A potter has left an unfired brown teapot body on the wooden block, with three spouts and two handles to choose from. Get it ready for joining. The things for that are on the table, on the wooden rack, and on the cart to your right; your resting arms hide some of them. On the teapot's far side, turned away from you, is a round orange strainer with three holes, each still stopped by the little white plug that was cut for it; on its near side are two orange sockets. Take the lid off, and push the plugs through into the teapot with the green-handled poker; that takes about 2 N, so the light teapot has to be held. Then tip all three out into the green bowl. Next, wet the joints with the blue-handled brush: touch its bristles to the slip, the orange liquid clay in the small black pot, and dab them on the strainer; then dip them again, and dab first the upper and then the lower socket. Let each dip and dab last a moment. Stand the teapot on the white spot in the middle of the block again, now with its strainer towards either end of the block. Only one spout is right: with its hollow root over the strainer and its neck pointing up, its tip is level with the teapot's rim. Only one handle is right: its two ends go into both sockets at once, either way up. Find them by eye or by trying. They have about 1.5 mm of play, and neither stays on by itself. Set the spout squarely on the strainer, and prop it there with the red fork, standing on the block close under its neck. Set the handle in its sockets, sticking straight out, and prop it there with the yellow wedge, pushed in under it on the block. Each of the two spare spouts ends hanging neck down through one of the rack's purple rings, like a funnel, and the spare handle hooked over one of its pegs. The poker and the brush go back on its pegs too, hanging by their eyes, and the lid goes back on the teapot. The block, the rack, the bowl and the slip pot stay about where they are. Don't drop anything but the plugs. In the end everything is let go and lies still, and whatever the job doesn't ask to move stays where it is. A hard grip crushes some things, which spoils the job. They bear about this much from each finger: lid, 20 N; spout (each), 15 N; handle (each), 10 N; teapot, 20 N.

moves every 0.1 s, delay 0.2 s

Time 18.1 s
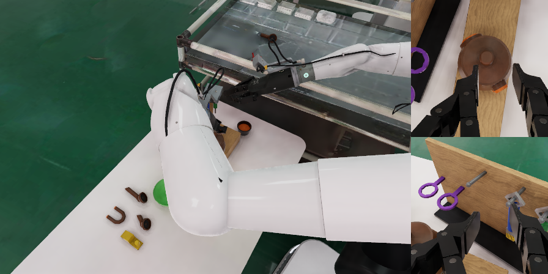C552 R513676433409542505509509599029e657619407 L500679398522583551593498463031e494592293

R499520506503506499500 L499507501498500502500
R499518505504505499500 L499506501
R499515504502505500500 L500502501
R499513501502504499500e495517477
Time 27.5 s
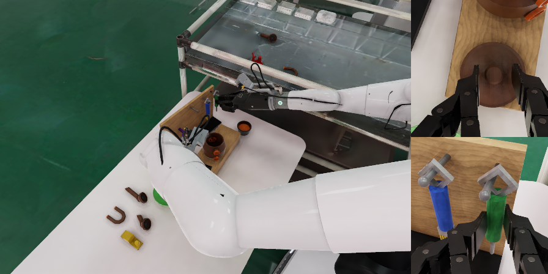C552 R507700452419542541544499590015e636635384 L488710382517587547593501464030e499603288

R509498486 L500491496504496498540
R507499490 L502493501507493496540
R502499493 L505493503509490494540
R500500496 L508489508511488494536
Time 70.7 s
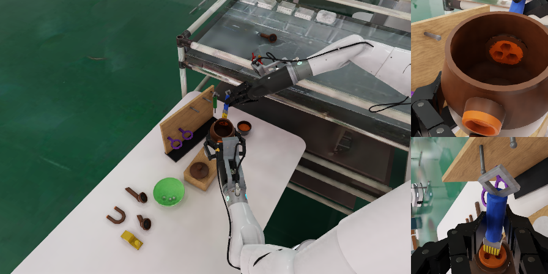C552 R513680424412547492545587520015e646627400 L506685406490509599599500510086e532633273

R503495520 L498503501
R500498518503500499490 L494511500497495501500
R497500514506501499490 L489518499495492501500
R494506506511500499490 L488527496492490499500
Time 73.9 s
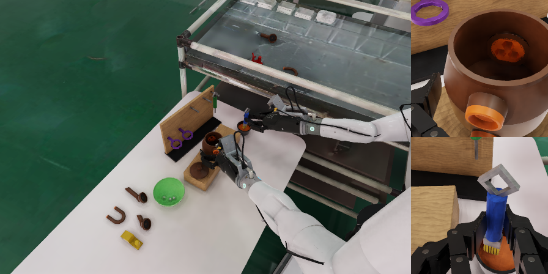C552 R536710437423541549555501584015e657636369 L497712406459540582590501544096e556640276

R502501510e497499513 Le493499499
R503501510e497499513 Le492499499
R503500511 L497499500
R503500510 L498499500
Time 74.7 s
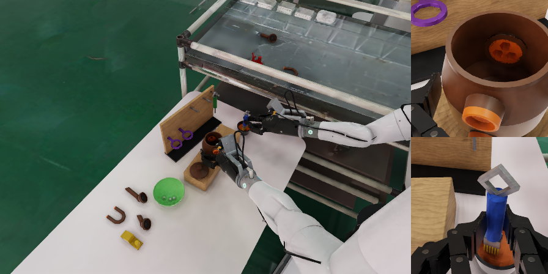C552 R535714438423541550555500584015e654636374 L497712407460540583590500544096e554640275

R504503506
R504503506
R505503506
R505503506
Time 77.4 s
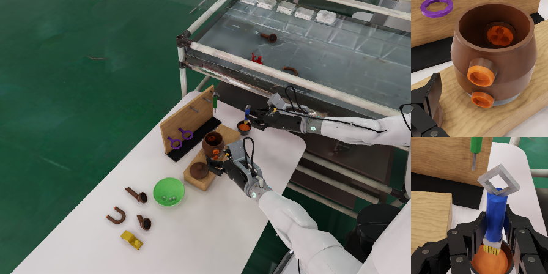C552 R536704437426540553554488584015e658636363 L502707397460539583590501543096e561638263

R495492476514498491490 L498478498502506504500e481494483
R494494474513496492490 L496473502504508505500
R494495474514494490490 L494469505505510507500
R493496474514492490490 L487467507504511506500
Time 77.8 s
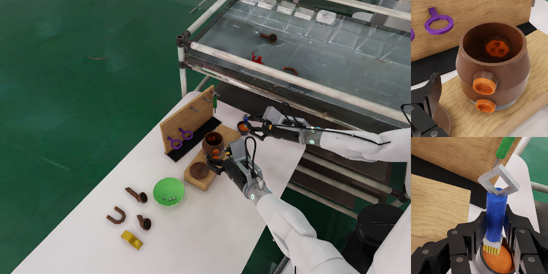C552 R533701425429539558545462581015e655637352 L503698395465536586593503536096e555635256

R492496474512492492490 L484469509502512506500
R496497488508496495490 L489480507501507504500
R496498487508495495490 L487486511499506502500
R493498480512492493490e497501507 L487487518497509499500
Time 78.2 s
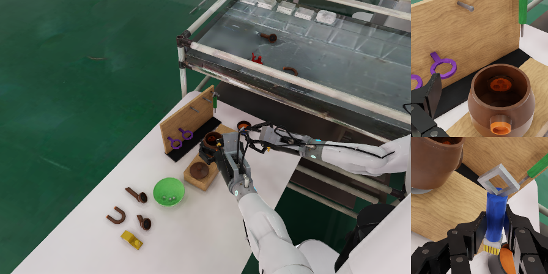C552 R529700413427539556530444578015e654637352 L499687398475530592597507524096e534629253

R495498486508495496490e497501510 L483485513498506501500
R496498488508494496490 L485498512494503498500
R494499483512491494490 L490511517489503492500
R491500474513489493490 L487504521488502489500
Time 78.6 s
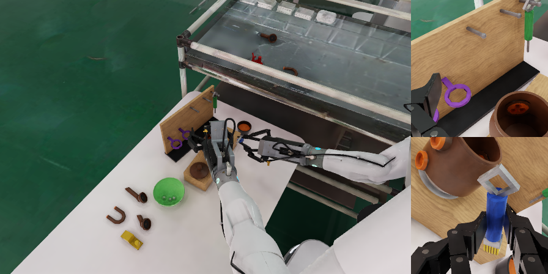C552 R526700403424539553516433573015e653638354 L493682404483533593599509515096e518621258

R490500473513488493490 L494507517487502488500e479490530
R489499477513488495490e495502511 L503511511485501488500
R489500478513488495490e494502513 L502510507484499490500
R491500482514488495490 L505508506483498493500
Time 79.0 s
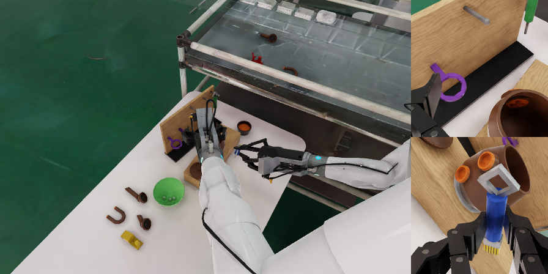C552 R521701390419538545497421561015e652638355 L489687410492552585599496512096e511617268

R491501484513488496490 L505506506483497494500
R490502485513487496490 L506505505484495497500
R490501486514487496490 L506507503484493499500
R490500489514487497490 L509509502485492502500
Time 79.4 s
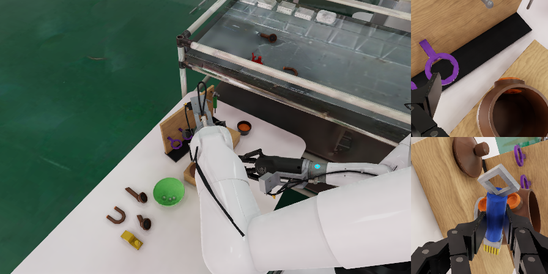C552 R516702379414537536481412544015e650638359 L489692412495572569597488520096e506614285

R491501492513488498490e493500521 L509507503487491503500
R495500500509493499490e494500518 L508505502492495503500e504491531
R496499503509493499490 L507504503496495503500e503493522
R494499503510492499490 L505506499496493503500
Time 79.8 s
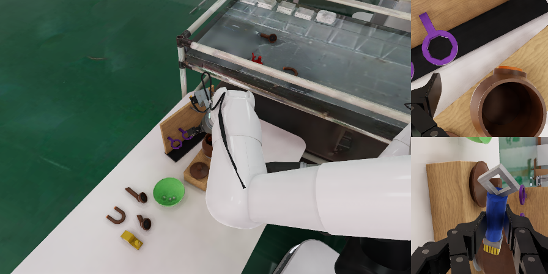C552 R512703372410536525470408524015e648638365 L492696411486584553594494534096e508611303

R495500503509493499490 L509505502496496502500
R494500505510491499490 L507502503498497501500
R493500505512488500490 L504503500499496501500
R495499511512490500490 L504502500e499495505
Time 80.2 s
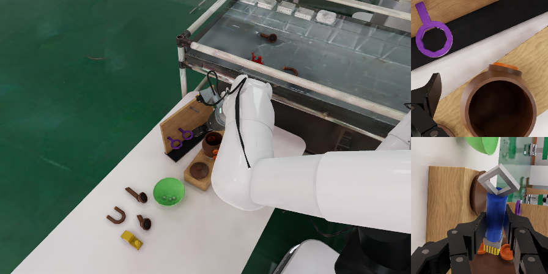C552 R510704370408535519466406509015e647638371 L494698411480586547591499541096e510609311

R496499512511491500490 L504501501e495492503
R496498510508494501490 L500498502
R497498511506497501490
R498497508
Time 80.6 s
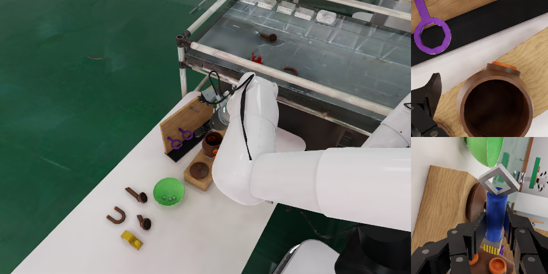C552 R508704370406534509465407491015e645636379 L494698411478586546590500544096e510608313

R498496507
R499496506
R499496506
R499496506
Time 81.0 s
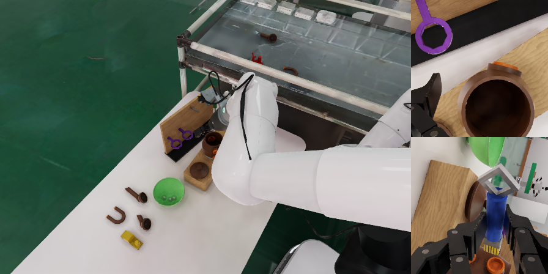C552 R508705371406534508465407488015e644636381 L494698411477586546590500544096e510608312

R499496505
R499497503
R499498502
hold
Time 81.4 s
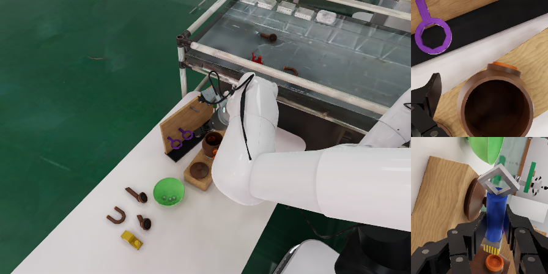C552 R508704372406533509466407487015e644636381 L494698411478586546590500544096e510608312

hold
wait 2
L501504499
L502507497
L502514495
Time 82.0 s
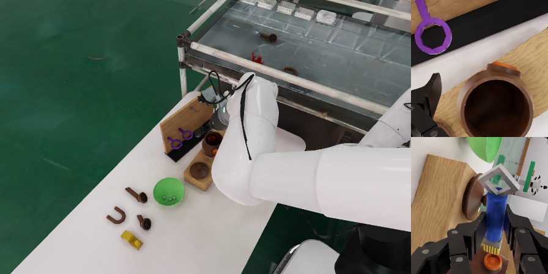C552 R508704372406533509466407487015e644636381 L495699411478586546590500544096e510608312

L501519494
L502522492e500504494
L501520492e499502495
L500513495
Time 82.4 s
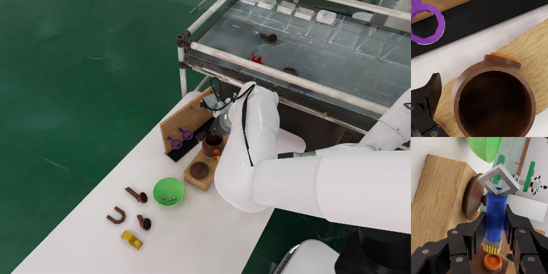C552 R508704372406533509466407487015e644636381 L496705409478586546590500544096e512611310

L499511496
L499511496
L499510496
L499508497
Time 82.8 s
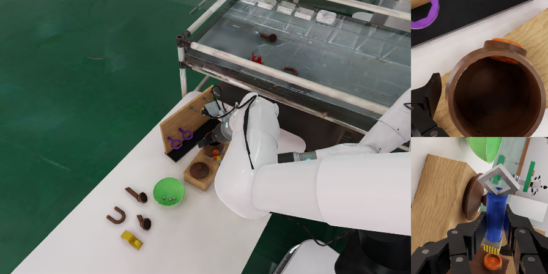C552 R508704372406533509466407487015e644636381 L497710407478586546590500544096e512612308

L499507498
L499508497e498497501
L499508497e497497501
L498505498
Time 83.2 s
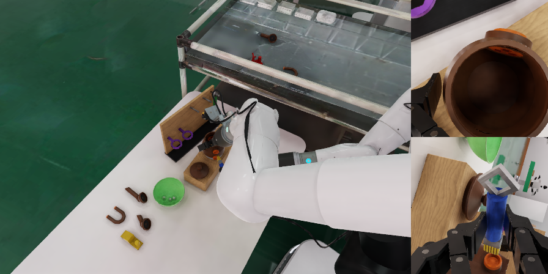C552 R508704372406533509466407487015e644636381 L498714406478586546590500544096e512614307

L498502499500500501495
L498501499499500501495
L499500500499500500490
L499499501500500500490
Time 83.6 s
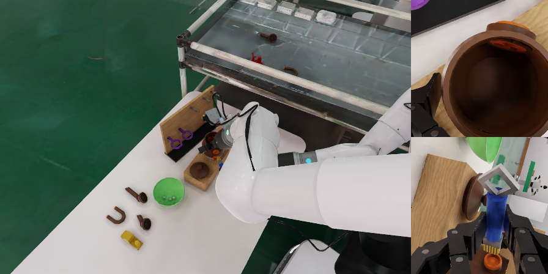C552 R508704372406533509466407487015e644636381 L498715405478586546590500544093e512613307

L499499501500500500490
L499499501500500500492
L499499501500500500495
L499500501500500500495
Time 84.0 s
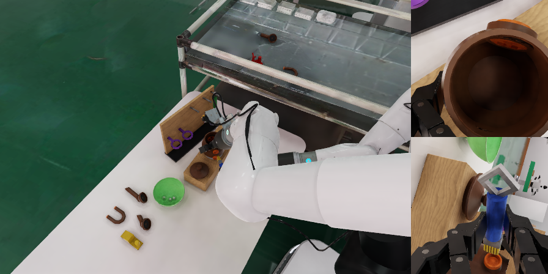C552 R508704372406533509466407487015e644636381 L497716405478586545590500544086e512613307

L500500501500500500505
hold
hold
hold
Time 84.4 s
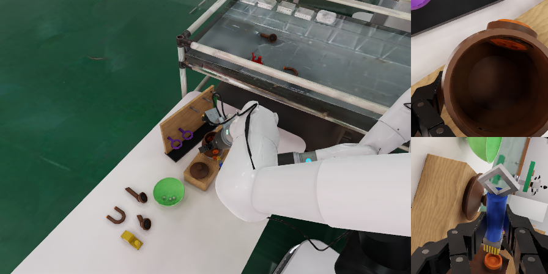C552 R508704372406533509466407487015e644636381 L497716405478586545590500544086e512613308

hold
R499499502
R498498504
R498498507
R499499508
R499500509
R499501507
